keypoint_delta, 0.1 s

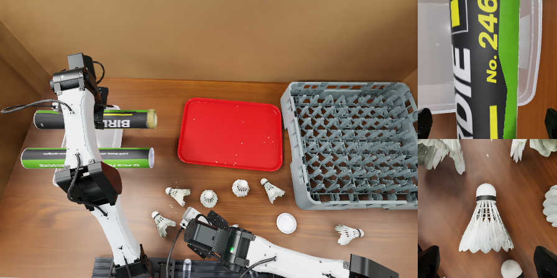R -13 798 44, -34 91 24, 57 0 82, 74. L -361 695 401, -26 95 18, 0 -19 98, 89. Camera 891, 1 91 41, 100 -1 0

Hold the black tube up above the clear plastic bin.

R500500500502500504497500496 L502530512501508492505498482
